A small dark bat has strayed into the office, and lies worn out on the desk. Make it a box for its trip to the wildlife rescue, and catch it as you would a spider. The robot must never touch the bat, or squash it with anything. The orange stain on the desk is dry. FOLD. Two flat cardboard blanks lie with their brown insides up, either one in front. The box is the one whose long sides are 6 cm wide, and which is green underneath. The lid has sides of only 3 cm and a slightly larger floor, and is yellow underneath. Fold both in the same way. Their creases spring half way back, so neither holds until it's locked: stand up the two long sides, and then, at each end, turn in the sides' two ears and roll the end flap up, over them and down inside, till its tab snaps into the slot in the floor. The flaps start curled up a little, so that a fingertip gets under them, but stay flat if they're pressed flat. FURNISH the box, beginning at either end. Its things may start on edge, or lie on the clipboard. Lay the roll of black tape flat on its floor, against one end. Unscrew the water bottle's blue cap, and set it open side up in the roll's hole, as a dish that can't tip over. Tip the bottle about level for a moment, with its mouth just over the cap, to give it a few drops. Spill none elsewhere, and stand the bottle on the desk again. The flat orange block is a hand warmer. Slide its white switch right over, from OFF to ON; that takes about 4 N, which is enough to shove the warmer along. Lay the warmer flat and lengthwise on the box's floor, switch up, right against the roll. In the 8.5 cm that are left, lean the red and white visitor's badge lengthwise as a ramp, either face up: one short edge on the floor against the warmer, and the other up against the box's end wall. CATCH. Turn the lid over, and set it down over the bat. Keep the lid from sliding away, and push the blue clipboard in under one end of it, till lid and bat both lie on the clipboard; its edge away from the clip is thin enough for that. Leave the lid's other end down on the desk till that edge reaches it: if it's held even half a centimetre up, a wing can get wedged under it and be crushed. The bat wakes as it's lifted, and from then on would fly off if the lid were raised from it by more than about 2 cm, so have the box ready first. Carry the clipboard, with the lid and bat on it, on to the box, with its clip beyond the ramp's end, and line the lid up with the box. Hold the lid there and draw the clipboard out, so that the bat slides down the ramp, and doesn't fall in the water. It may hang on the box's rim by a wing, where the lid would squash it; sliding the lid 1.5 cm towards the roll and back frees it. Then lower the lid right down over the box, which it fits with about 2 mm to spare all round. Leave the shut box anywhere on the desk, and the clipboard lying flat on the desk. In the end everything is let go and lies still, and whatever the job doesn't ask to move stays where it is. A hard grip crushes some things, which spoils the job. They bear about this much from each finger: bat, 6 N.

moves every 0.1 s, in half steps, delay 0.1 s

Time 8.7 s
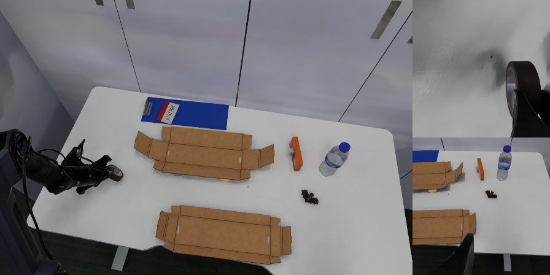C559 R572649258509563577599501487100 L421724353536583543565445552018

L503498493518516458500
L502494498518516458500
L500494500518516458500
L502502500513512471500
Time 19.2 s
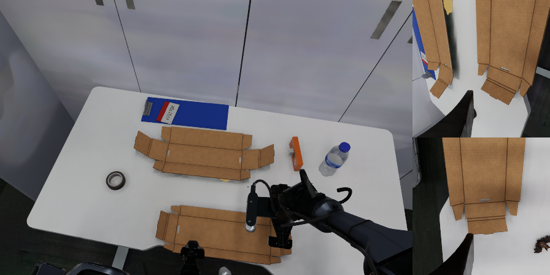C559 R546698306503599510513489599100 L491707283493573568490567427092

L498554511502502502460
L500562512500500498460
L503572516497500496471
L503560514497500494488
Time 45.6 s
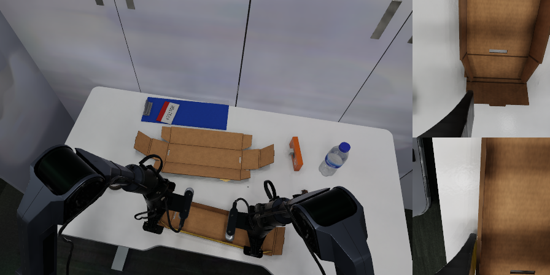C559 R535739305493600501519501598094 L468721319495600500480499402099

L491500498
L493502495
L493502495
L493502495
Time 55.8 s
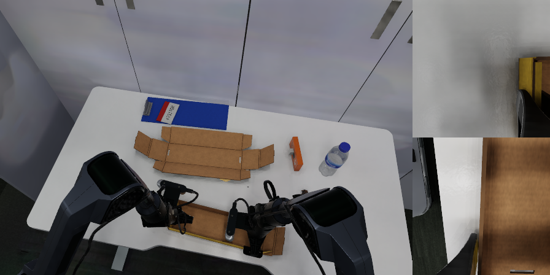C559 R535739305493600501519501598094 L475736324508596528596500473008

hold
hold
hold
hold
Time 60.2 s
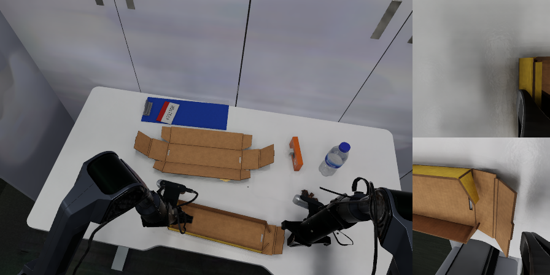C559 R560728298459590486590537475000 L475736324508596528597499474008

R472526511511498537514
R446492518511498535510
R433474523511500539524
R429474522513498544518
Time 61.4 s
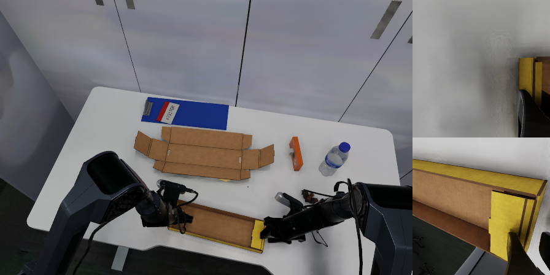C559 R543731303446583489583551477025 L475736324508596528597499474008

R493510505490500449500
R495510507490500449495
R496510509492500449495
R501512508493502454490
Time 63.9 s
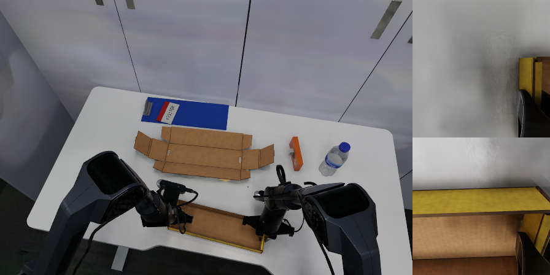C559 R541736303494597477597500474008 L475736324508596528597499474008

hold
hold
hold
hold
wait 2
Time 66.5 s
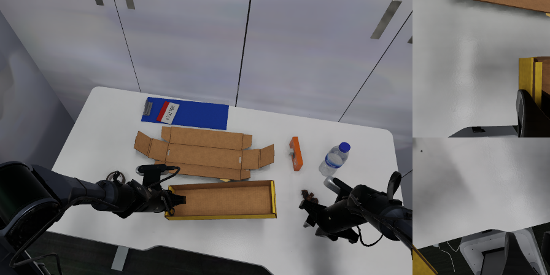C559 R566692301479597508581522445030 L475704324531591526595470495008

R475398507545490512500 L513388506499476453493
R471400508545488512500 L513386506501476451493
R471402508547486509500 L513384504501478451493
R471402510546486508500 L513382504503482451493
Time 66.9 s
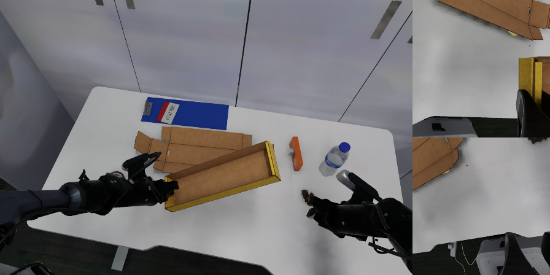C559 R562675303472591532581540457030 L476687324549582531584447509008

R471402510546486506540 L513378504503484451493
R471402510546486506540 L513374504502484449493
R469402510546484506540 L516370497502488449493
R467402508545482504536 L519368494502490447493
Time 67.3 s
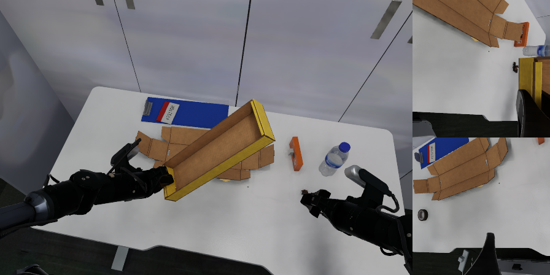C559 R558658304466579552583551476071 L478670324565567536566427515008

R463402507545480504522 L526366485498498447493
R460398505545480504508 L533364480498504447493
R452396503547478503500 L543364469496512448493
R447394500547476501500 L550366464495518450493
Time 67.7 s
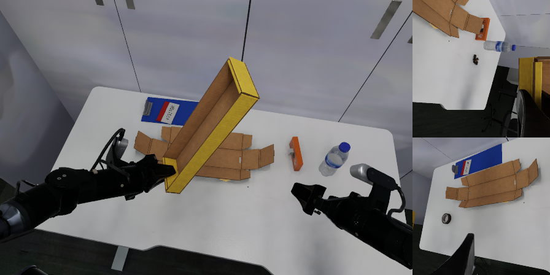C559 R552644305458564565583556498099 L481652321580549535544413520008

R440394495545472502500 L555374455491524455493
R437394492543470502500 L556382451490528459493
R433396488542468504500 L559390444487530462493
R430396487542468504500 L560394440487534464493
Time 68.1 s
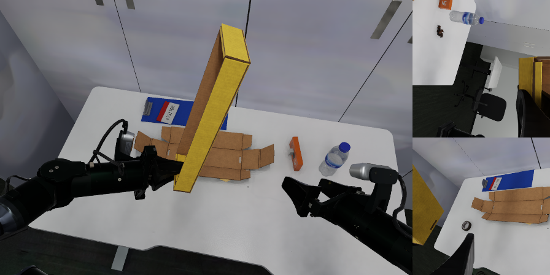C559 R543628304447547571581554524099 L490637315593531521526406523008

R430394485542468506500 L560402440484538468493
R430394485542468506500 L558408442482540471493
R430392483540466509500 L556410443483540473493
R429392481538466509500 L554412443483540475493
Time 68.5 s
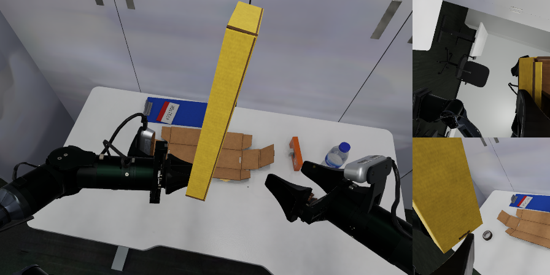C559 R531613302433530568572548550099 L500624306598518499517406529008

R442412486530472509500 L537432458490528481493
R457436490522480508500 L518454476495514487493
R471458495515486505500 L506470489500506492493
R477468498511490504500 L503474495501502494493
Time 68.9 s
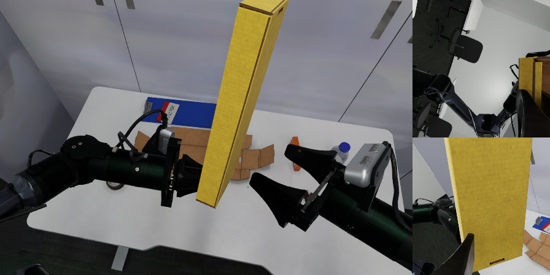C559 R523599299423517561562541567099 L505618301598510484515407533008

R484472499511492504500 L503476495503502493493
R485476499509494504500 L503476495503502493493
R487478498507494505500 L503480495503502493493
R487478498507494505500 L501486496
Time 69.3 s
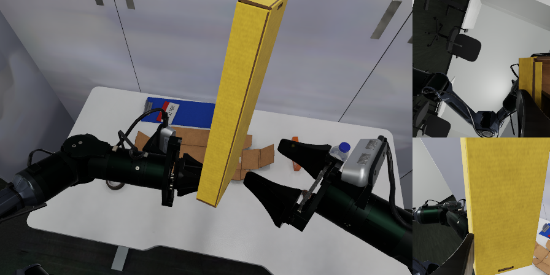C559 R520596298420513558558539571099 L506616300598508484514407534008

R488478500507494503500 L500492498
R488478500507494503500 L500496498
R492484500505496503500
R496490501
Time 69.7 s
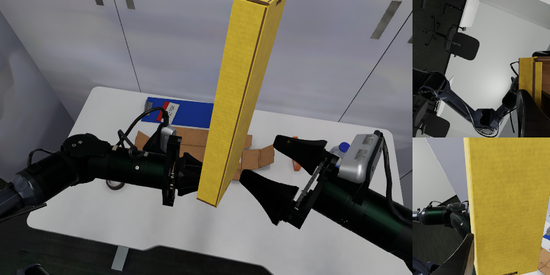C559 R518595299418512557556538573099 L506615300598507483512406533008

R498492500
R498494500
R498494502
R498494502
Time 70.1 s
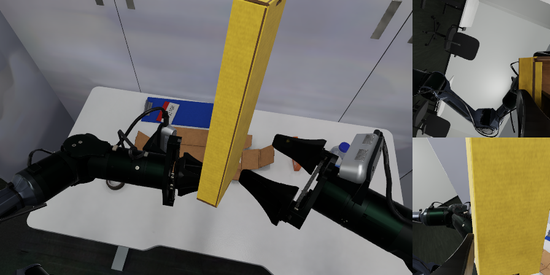C559 R518594298418511556556538574099 L506615300598507483512406533008

R498496502
hold
hold
hold
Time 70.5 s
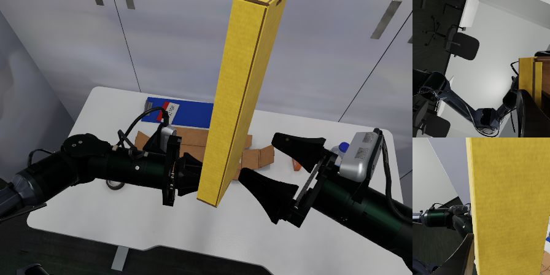C559 R518594299418510556555538574099 L506615300598507483512406533008

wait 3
R486498501502500498500
R472494501501498496500
R467496510
R470500522
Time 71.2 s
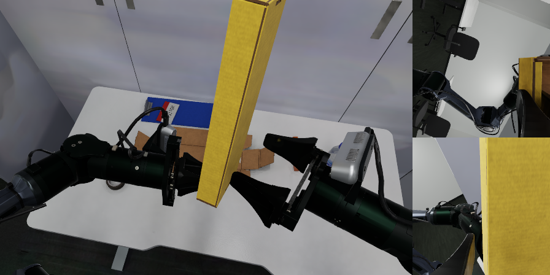C559 R514593297416510553553537577099 L506615300598507483512406533008

R483506530
R496510531502504500500
R501508524502496502500
R499502516503492504500
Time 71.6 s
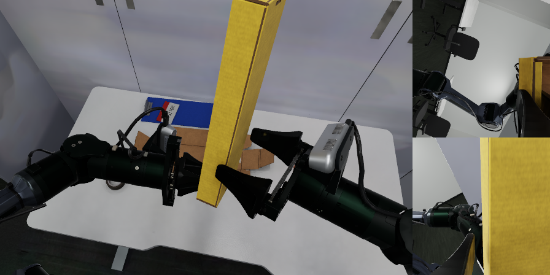C559 R510594301416511553553536577099 L506615300598507483512406533008

R496500509503486506500
R493498505503486506500
R489498504503486506500
R487498505503490504500
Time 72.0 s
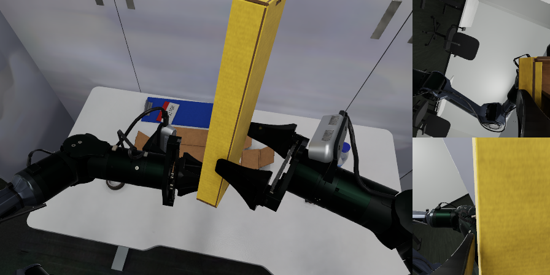C559 R509594303412508547546537581099 L506615300598507483512406533008

R487496505503490504500
R487496505503492504500
R488498502503494504500
R494498499
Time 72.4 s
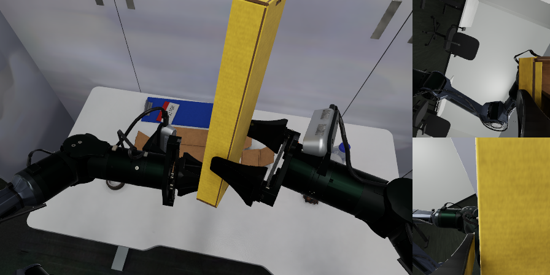C559 R507594304410506542541537583099 L506615300598507483512406533008

hold
R497500496500498500495
R500500498500498500495
R500500498500498500494
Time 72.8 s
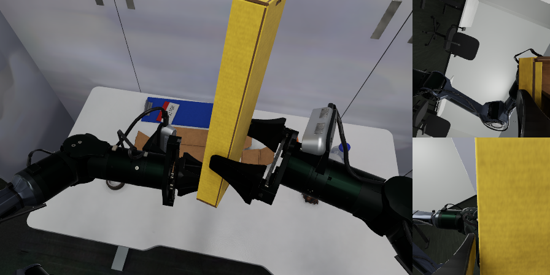C559 R507594304409505542541537584096 L506615300598507483512406533008

R500500498500498500494
R500500500500500500494
R500500498500500500494
R500500500500500500495
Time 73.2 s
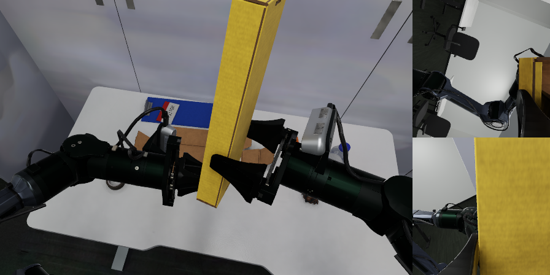C559 R506594304409505542540537584091 L506615300598507483512406532008

R500500500500500500495
R500500500498500500507
hold
hold
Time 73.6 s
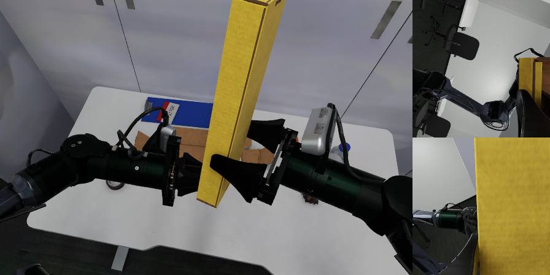C559 R506594304409505542540537584091 L506615300598507483512406532008

hold
L500500502500500500525
L500500502500500500525
L500500502500500502516
hold
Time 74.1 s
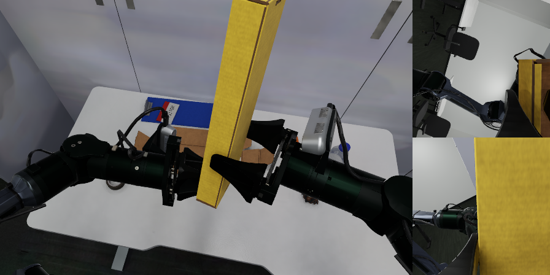C559 R506594304409505541540538584091 L506615300598507483512406532031

hold
hold
hold
hold
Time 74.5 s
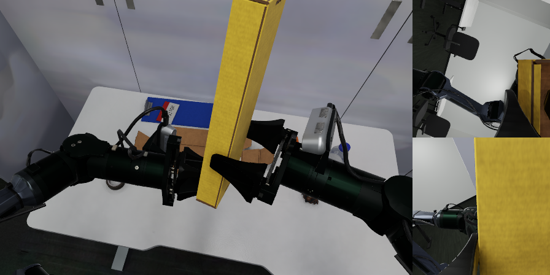C559 R506594304409505541540538584091 L506615300598507483512406533031

hold
R519500492
R535500483
R548500475
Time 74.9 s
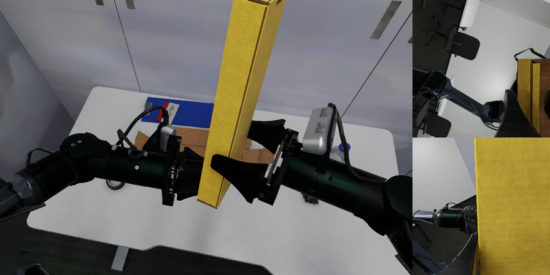C559 R508594304409505541540538584091 L506615300598507483513406532031

R553500468
R554526482500506490500
R552552496502512479500
R544558504502514477500
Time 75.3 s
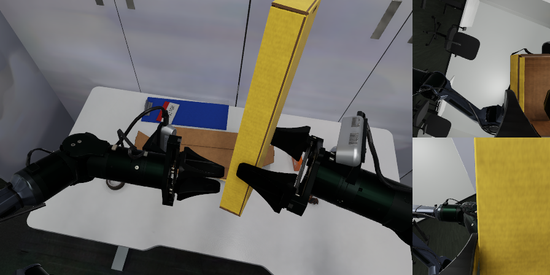C559 R516595301410507543543536583091 L506615300598507483513406532031

R544564508501516473500
R546566508501516471500
R547564509501516473500
R549568513499516472500
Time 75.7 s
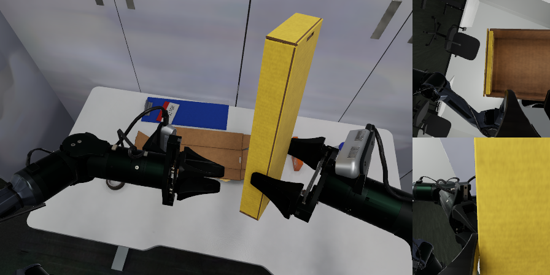C559 R523605303416520550554529579091 L506615300598507483513406532031

R552570515498516470500
R554570514498516470500
R556572514496516470500 L489510504507496507500
R556572516494514471500 L478520510515494513500
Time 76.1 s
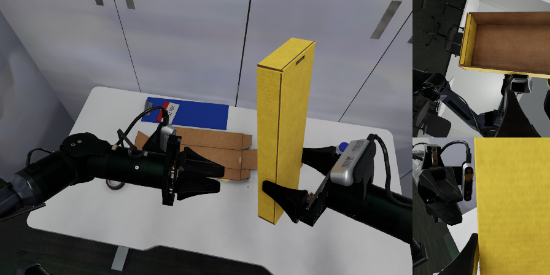C559 R531617304423534554562521575091 L506615300598508483513406532031

R558574517494514471500 L470526512520494519500
R561576519492512471500 L468528512520494521500
R561580523489510472500 L468526512522494520500
R561582523488508470500 L468526512522494520500
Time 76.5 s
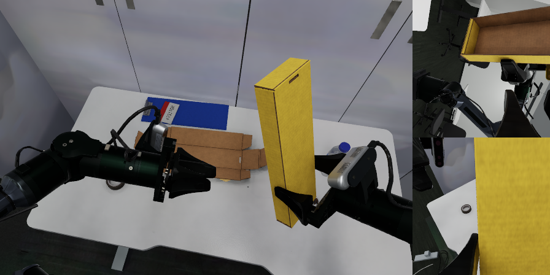C559 R539627306432548556569513571091 L502619302597519487522405523031

R546558516492506479500 L475514509517494515500
R546556516492506479500 L475514509517496515500
R550562517490504478500 L474516511517494517500
R559574519487504474500 L468520514520494521500
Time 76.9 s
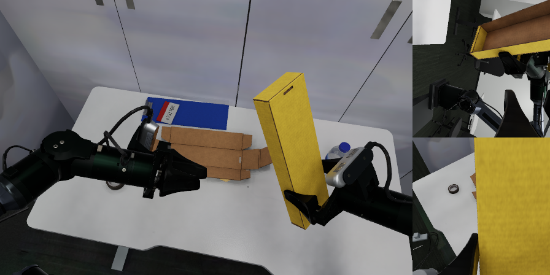C559 R546637308440559554571509570091 L498623304595530492531406515031

R548554517490504480500 L478514510515496515500
R548550519492502479500 L476516511517496515500
R553554521490500478500 L472518511517496517500
R561564523487498474500 L468520514520494521500
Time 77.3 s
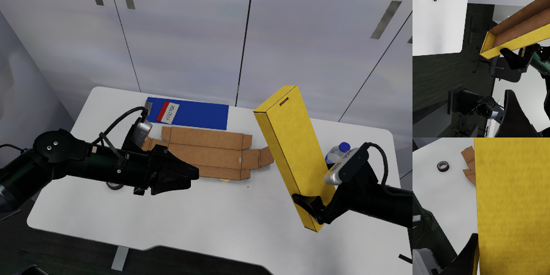C559 R553647310447570548571506570091 L494626306592540496540409507031

R548548517492500481500 L476514511515496515500
R550548519492498481500 L476516513515496515500
R555554522492494479500 L472518513517498517500
R564564525489492476500 L468522516521496523500
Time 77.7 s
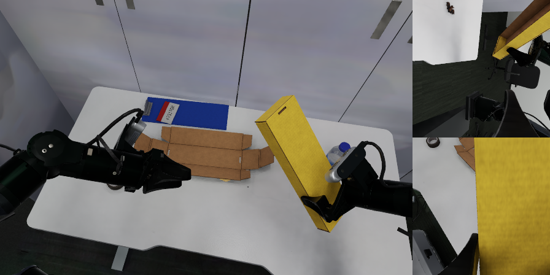C559 R561656313453578541570504572091 L489630307587549500549413501031

R548548517492496481500 L476514513517498515500
R548548517492494481500 L476514515516498517500
R555552520490492480500 L474518515518498519500
R563562523490490478500 L471522518521498523500
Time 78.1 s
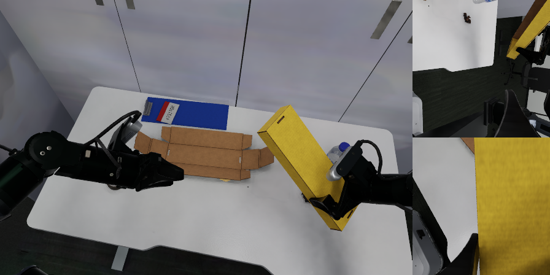C559 R568665315459585533566502575091 L485634310581558505559419494031

R550546517492494481500 L478514512515498515500
R548548517495492483500 L480516512514500518500
R555552520492488481500 L480518512516502519500
R563562523492486477500 L477524517517504523500
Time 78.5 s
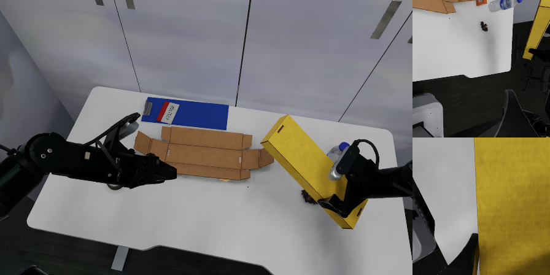C559 R576673318466591525561501579091 L481638312574567510567427488031

R550546517495490483500 L484518513513504516500
R550546515495488483500 L484518513514504518500
R554552518494486481500 L485524515514504520500
R561562523492484479500 L481530520515506526500
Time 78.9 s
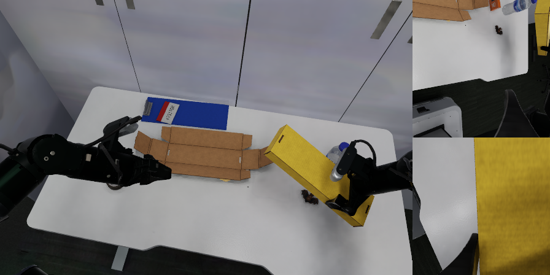C559 R583682320472594518555501584091 L478641314567573514574436481031

R548546515495488483500 L487524515510504519500
R550546515495486483500 L489526516510506519500
R554552518495484483500 L491528518512506520500
R563562523494482479500 L490532520513508524500
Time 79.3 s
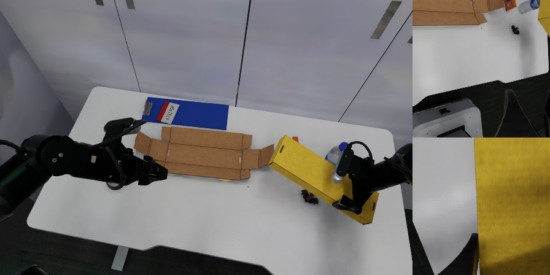C559 R591691323479597510547501588091 L475645316558580517581447474031

R550546515497486484500 L491524516510506519500
R550544515497486484500 L491524516510506519540
R554550518497482482500 L493526518512508520540
R559556521496480480500 L492530520512510522540
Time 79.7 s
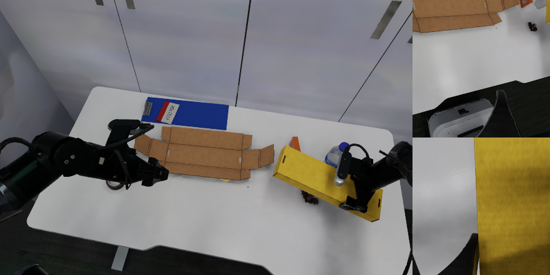C559 R598699326486599505539501592091 L473649319549585519585458468057

R550544515497484484500 L493524518510508519533
R543538514497486486500 L497520515509508515520
R539532513498488488500 L498516513509506513507
R537530511500488488500 L500516512508506511500
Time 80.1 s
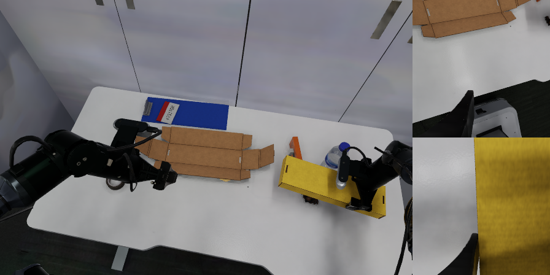C559 R605707328493600500530502596091 L472653321541589521587469462099

R532526508500490490500 L500514512506506511500
R528520509500492492500 L502512510506506509500
R524516510501494494500 L501510508503504507500
R522514508501494494500 L501508506503504506500
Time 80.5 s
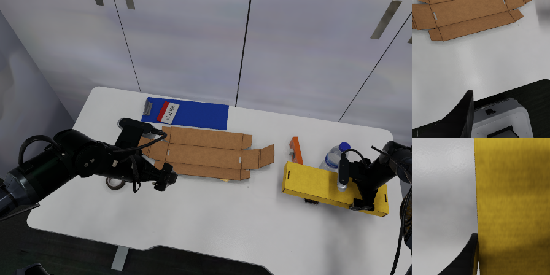C559 R609712329498600498524502597091 L471655322536591522588475459099

R522512506501494494500 L501508506503502506500
R521512504501494494500 L503508506505504505500
R521512504501496494500 L503508506505504505500
R517508505501498496500 L503506506
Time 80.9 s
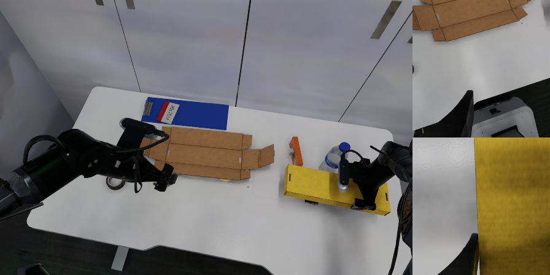C559 R611714330500600497521503598091 L471656323534591522588478457099

R513504504 L503504504
R511502502 L502504502
R509500502 L504504501
R509500502 L504504501
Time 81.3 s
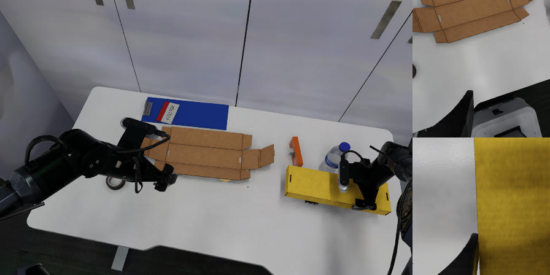C559 R612715330500600497521503598091 L471656323533591523587479456099

R509500502
R509500502
R504500501
hold
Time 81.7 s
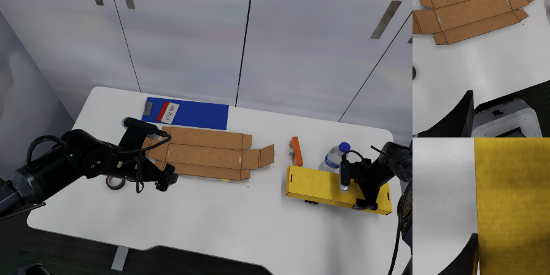C559 R613715331501600498521502598091 L472657324533591524587479456099

hold
hold
hold
R504524497502500498500 L500520508505508513500
R510548498 L499536518509516525500
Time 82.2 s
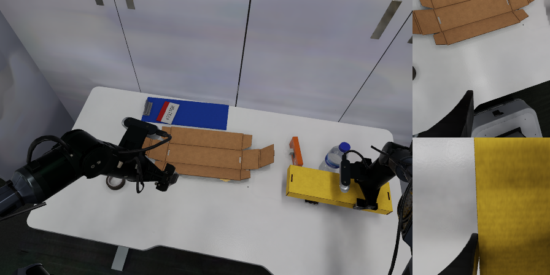C559 R613715331502600498521501598091 L472657324533591524587480455099

R509568496 L499548529513522534500
R507576495500500498500 L500548533515524536500
R505574495 L501544536518524533500
R504572497 L503538538518526533500
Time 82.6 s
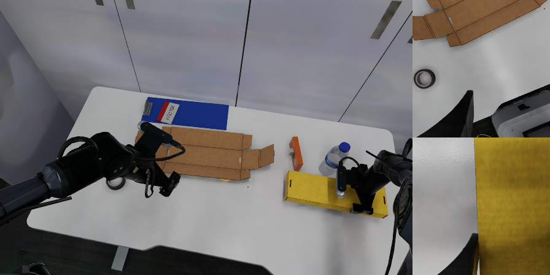C559 R615725331503600499521500598091 L471666327518595525583499444099

R502554500 L505538540518528531500
R500536502 L505540538518528531500
R503520506 L505540540518528531500
R503514507 L505540540518528531500
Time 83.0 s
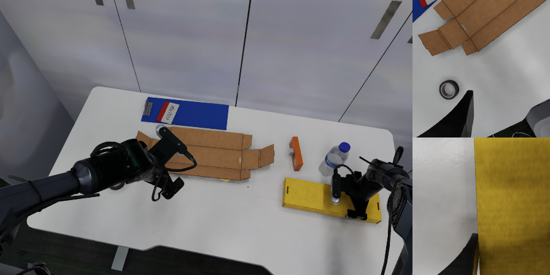C559 R615734330503600498520501598091 L472675332504595532571520432099

R501510506 L505542540516530532500
R501504504 L505542540516530530500
R501500504502500500514 L505542540516532530500
R501500504502500500509 L505542540516532530500
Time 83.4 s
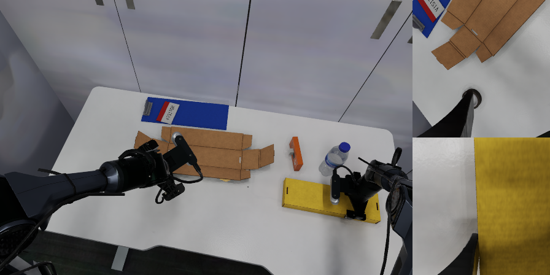C559 R615736330503600499520501598093 L472684337493592539552537423099

R500500502502500500506 L505544540513534528500
L505546540513534528500
R500470500 L505542538511532526500
R498440498 L505540536510528522500
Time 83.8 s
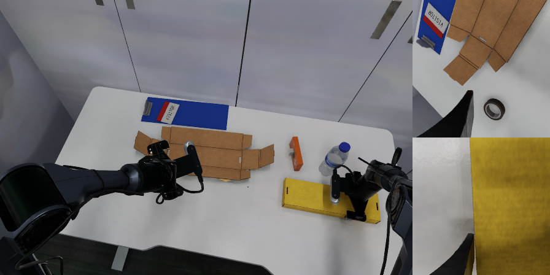C559 R615736331504600500520499598099 L473693342486587547528549418099

R498426498 L506532531508524519500
R471438485496504501500 L506528531507522515500
R443458470490506502500 L505528536507522515500
R425472461488510502500 L503530536507522515500
